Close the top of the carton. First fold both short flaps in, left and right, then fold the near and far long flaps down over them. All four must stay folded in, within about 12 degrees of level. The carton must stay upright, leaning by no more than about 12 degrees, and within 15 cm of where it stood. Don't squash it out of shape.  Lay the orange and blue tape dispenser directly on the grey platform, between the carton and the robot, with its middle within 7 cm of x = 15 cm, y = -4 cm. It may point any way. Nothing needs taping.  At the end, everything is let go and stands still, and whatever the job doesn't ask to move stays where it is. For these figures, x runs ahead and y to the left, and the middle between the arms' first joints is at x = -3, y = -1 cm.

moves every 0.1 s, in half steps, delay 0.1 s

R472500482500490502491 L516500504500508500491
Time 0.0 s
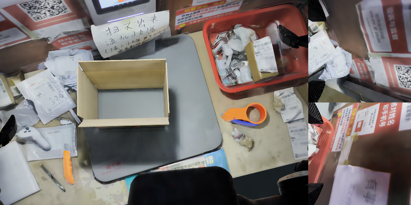C580 R603718356458557571585498552105e605706236 L390720287518558579598498479105e435710184

R447500466502480502491 L531498509500516500491
R417502445502468502478 L546498515500524500478
R399504430501462504482 L556498519500530500482
R392504425501458506473 L562500519500532500473e471486494
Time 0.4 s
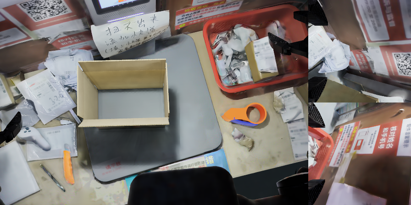C580 R588717346443555561573499569087e605707231 L399719290531558576593498464086e432709184

R390504425499458506480 L562498519500532500481e468486495
R390504425501458504473 L562500517500532502473
R386504424501458504480 L564500520500532502481
R388504422501458504473 L563498522500532500473
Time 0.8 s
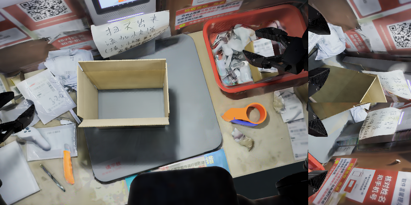C580 R568718333427552544552501585061e604708225 L410719293545558568584499446061e427707184

R388502422501458504481 L561496521500532500481
R388502422501458506473 L562496519502532500473e461484518
R386502422501456506480 L564496520502532500481e459480520
R388502422501456506473 L560500519500532502474
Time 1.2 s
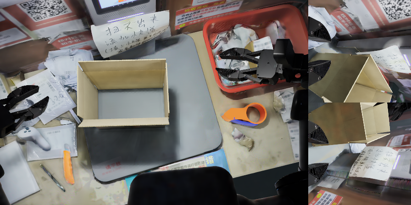C580 R542718315414548517520501598028e604708223 L425718298561557555567500426027e420704189

R390500425501458504481e510496516 L560498519500532502482
R408498440501464504479e513494522 L550498516500526500479
R427500448502470502488 L540498514500522500487
R461500474500486502495 L523500508500512500495e478486513
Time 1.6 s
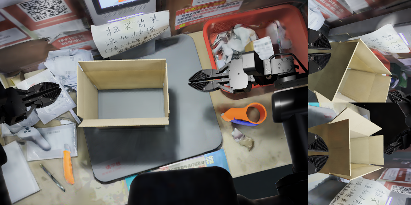C580 R525718303411546497497500600003e604708225 L434718301569557544553500415003e415702194

R487500492 L508498503e484488500
hold
hold
hold
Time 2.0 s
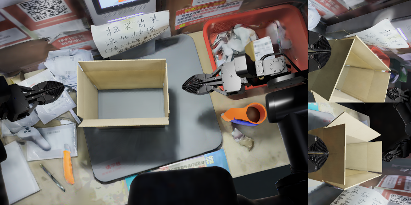C580 R522718301411545493493501600000e604708226 L436717301571557541550500414000e413701195

R484500500 L514504500
R468502497 L528506500
R451502493 L549506499
R440502493 L559504501
R434500494 L565504500
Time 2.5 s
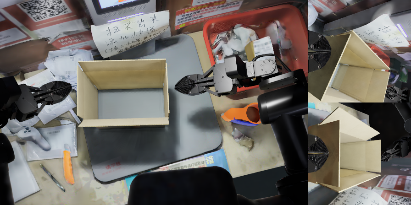C580 R514719301411546494494501600000e601709228 L444719302570558541551500414000e415702195

R434500494 L565506500
R436510494 L563514499
R440520495 L561522499
R450536495 L553534500
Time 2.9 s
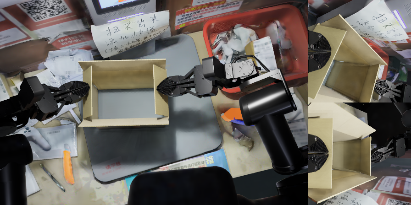C580 R503720300411545494493500600000e596711230 L455721302570558542551500414000e419705195

R458544496 L545544499
R470544496e497500504 L531544499
R480538497e505498505 L521538497
R494498485 L505496505495492503500
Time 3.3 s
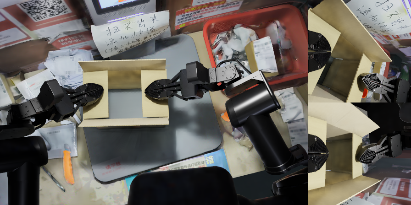C580 R495728300411545494493500600000e594712230 L462728302571557541550500414000e422706194

R500460472 L498456512493482509500
R503422454 L496412526494476515500
R506406446 L497394530491472517500
R498418431 L509404550496478514500
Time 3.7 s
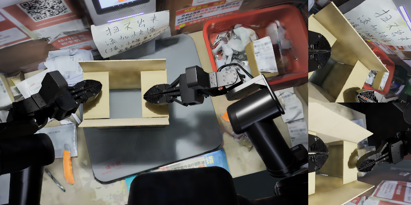C580 R495716292411545493493501600000e596711229 L461717305557567547566497425000e419705205

R492436418 L516424567498484512500
R483468396 L525456589499492508500
R477488385 L535478604
R478500393 L535496590
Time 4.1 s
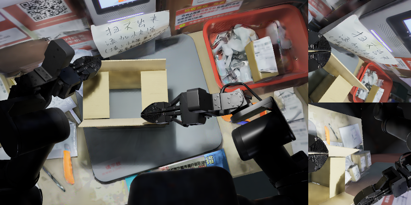C580 R492708274411545495494499600000e598711222 L465708322550571550571500430000e417700228

R483500410 L521494574
R491502450 L512496540
R497502477 L504498513
hold
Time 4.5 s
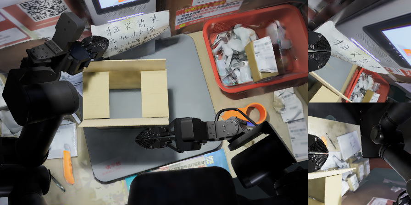C580 R490707263411545494493500600000e600709214 L468707331550571550571500430000e422698238

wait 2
R500516498 L502512500
R500530500 L502526500
R502540510 L502534488
R503540523 L499534480
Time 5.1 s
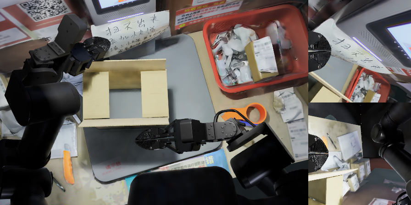C580 R490711263411545493492500600000e601708213 L468711331550571550571500429000e423700236

R503526545 L497522463
R501510559 L497512451
R499496571 L494510446
R501498575 L494514445e504520446
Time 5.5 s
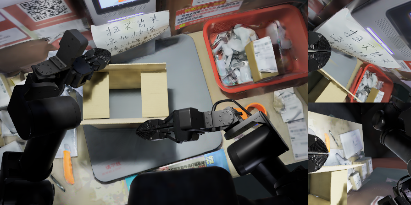C580 R490715271411545492492501600000e599710216 L468715323550571550571500429000e423703228

R501508575 L492520446e511524441
R499516571 L498526449
R501530563 L497534453
R499538559 L496538459
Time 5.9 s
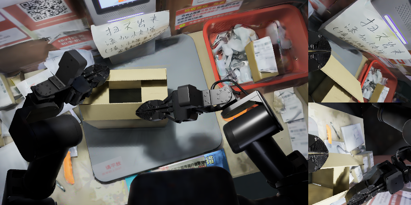C580 R489718285411545493492500600000e595712226 L467720312550571550571501429000e425708215

R501546547 L497540469
R501546536 L497540477
R501538522 L498532484
R502528514 L500526488e526512474
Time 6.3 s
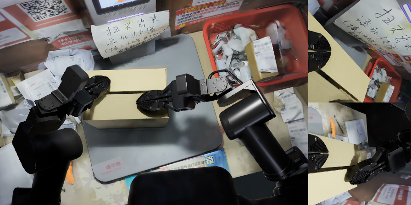C580 R489727292411545493493500600000e594712228 L467728307550571550571501429000e428710205

R501512508 L499514496e520508487
R499504504 L500506498
hold
hold
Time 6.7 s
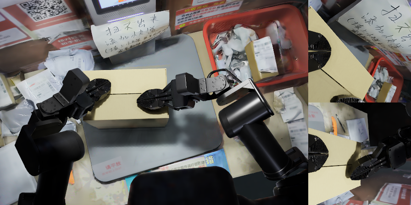C580 R489729293411545493493500600000e594712228 L466729307550571550571500430000e430711203

hold
R520480503500500498500 L480480499
R542460502501500496500 L460460498
R571448501503502490514 L429440503
R588450493502504486507 L415434503
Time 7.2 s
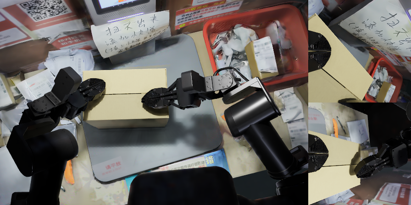C580 R495724293412548493493501600001e598711229 L461725306550571549570499429000e426709204

R602472479501504480511 L400442503
R612494470502506476507 L398456503
R614520471500506474516 L411470503
R611534474500506474513 L425476503
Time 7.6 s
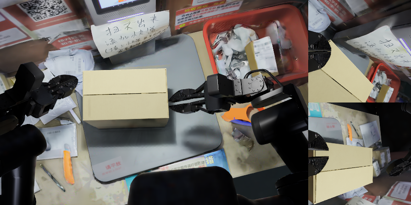C580 R519720288421562496496501600015e611703223 L441714306550571550571500429000e417704205

R607554488500506474519 L456486499
R602568495498506473514 L478492501e473480490
R601578501496506471520 L494498501e475482490
R601580503498506471514 L492500499
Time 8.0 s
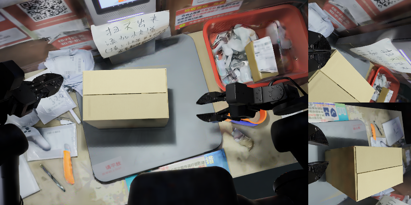C580 R539733287434575499501502600035e621695215 L435712306550571550571500429000e413702204

R599582503498506473520
R599582501498506473514
R601580503498506473520
R601580503498506473515 Le488490496
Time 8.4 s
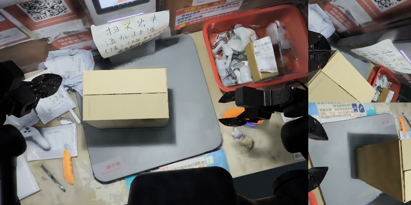C580 R557747288448585502505501600054e626690211 L435712306550571550571500430000e412701204

R601580503498506471521 Le487490494
R599580501496506473515
R585580499496506475518
R575582499497506477512
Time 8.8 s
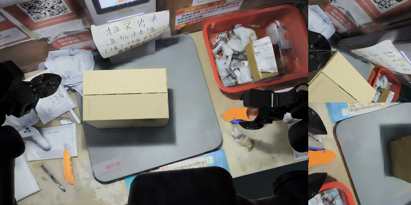C580 R579765290468595503510500599078e629686211 L435712306549571550571500430000e411700203

R541582498498502486510
R514582500499500492505
R494570499
R486558498
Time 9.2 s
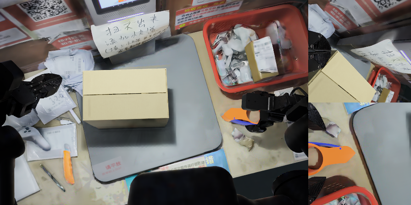C580 R584781290475597503512500599088e628688213 L435712306550571550571500430000e411700203

R490530500
R496510499
hold
hold
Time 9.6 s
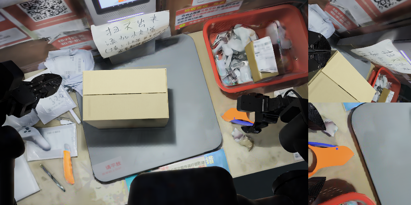C580 R583785290475597503511500599088e626690214 L435712306550571550571500430000e411700203

hold
R496512501
R493522503
R488534500
R488540502
R488534500
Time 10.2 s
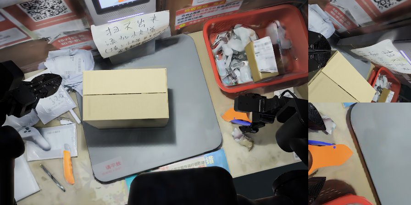C580 R582790291475597503511500599088e624692215 L435712306550571550571500430000e411700203

R492526501
R496514501
R498506500
hold
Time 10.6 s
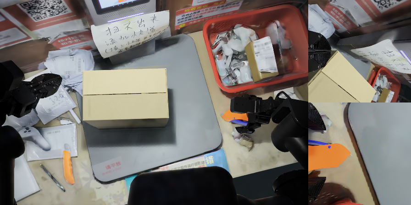C580 R580794291475597503511500599088e622694216 L435712306550571550571500430000e410700203

hold
hold
R500500500500500500460
R500500500500500500460
R500500500500500500460
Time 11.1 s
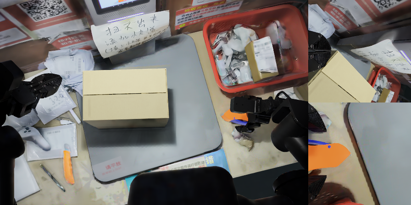C580 R580794291475597503511500599064e622694216 L435712306550571550571500430000e410700203

R500500500500500500470
R500500500500500500478
R500500500500500500478
R500500500500500500478
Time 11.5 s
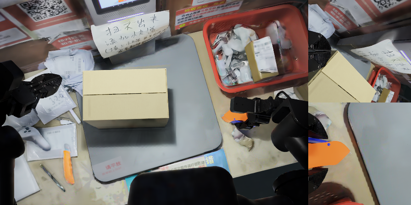C580 R580794291475597503511500599057e622694216 L435712306550571550571500430000e410700203

R496484499
R494468499
R492446501
R494434501
R494440501
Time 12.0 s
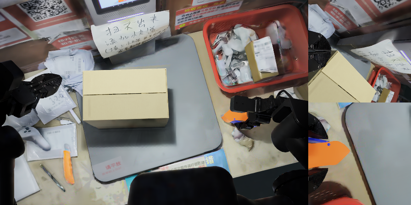C580 R579787290474597503511500599057e624693215 L435712306550571550571500430000e410700203

R494452501
R498474500
R500490502
R504498501
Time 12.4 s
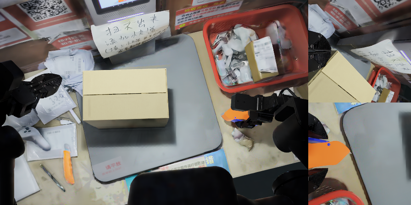C580 R577780290474597503511500599057e625691215 L435712306550571550571500430000e410700203

hold
hold
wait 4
R479498481500496500490
R456496459498492500490
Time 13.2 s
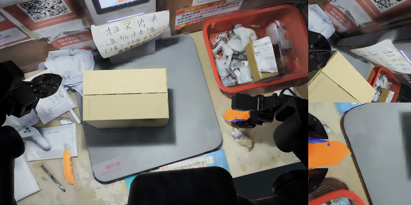C580 R577779290475597503511499599057e625691214 L435712306550571550571500430000e410700203

R426498430498486502490
R409498418500484502490
R399498408497482504490
R396496409497482504490
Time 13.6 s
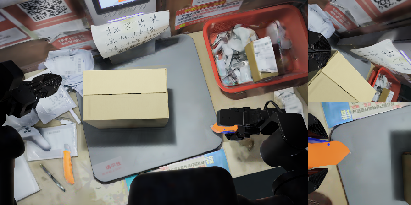C580 R564778278476597502502499600057e624692211 L435712306550571550571500430000e410700203

R390498425497484504490
R382498440497484504490
R372500461499486504490
R367502472499488504490
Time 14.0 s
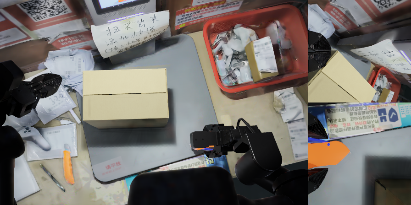C580 R543778264476597498492500600057e616698211 L435712306550571550571500430000e410700203

R368506478500488502490
R369506480500488502490
R389514483500492502490
R407520486500494502490
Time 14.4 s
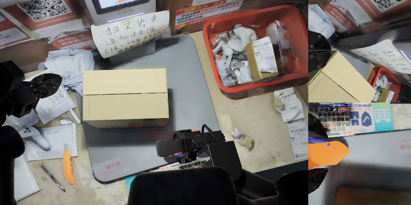C580 R516780260475597496484500599057e598710216 L435712306550571550571500430000e410700203

R443528489
R466530495
R486526498
R492516499
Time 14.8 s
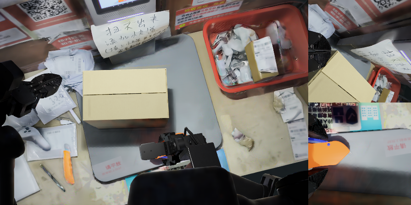C580 R509785258475597495483500599057e590713216 L435712306550571550571500430000e410700203

R496508501
R496502501
hold
hold
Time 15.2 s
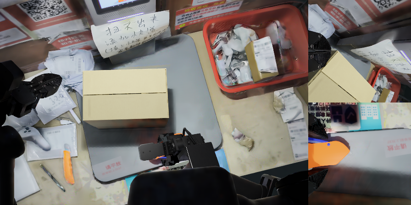C580 R508786258475597495483500599057e589713216 L435712306550571550571500430000e410700203

hold
R498500502500498500520
R498500500500498500520
R500500500500500500517
R500502498500500500508
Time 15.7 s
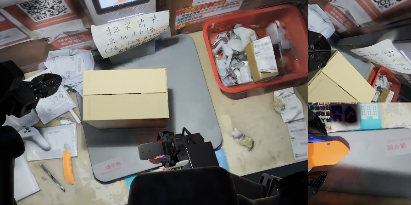C580 R508786258475597495482500598071e589713217 L435712306550571550571500430000e410700203

hold
hold
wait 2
R504478499
R508456501
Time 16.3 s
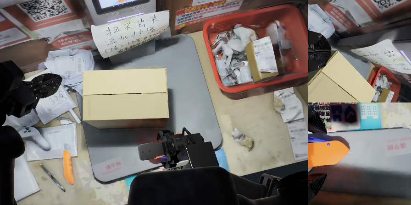C580 R508786258475597495482500598076e590713217 L435712306550571550571500430000e410700203

R519432507
R529420510
R543422513
R551426512
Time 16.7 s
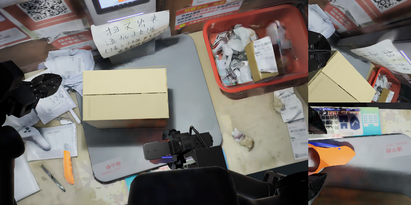C580 R514771258475597494482501598076e596711219 L435712306550571550571500430000e410700203

R551440512
R541452510e545480525
R523474508e525488520
R505490507
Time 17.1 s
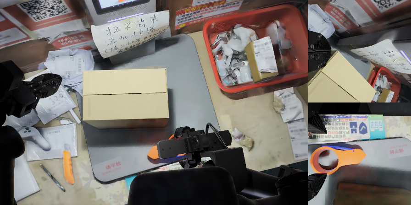C580 R523762259475597495482500598076e603708222 L435712306550571550571500430000e410700203

R498496502
hold
R500498502
R499498504
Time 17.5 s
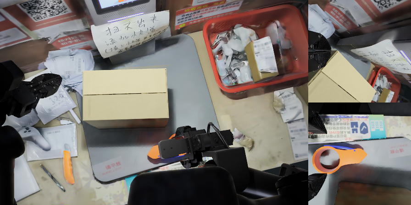C580 R523762259475597495482501598076e604708222 L435712306550571550571500430000e410700203

hold
hold
hold
hold
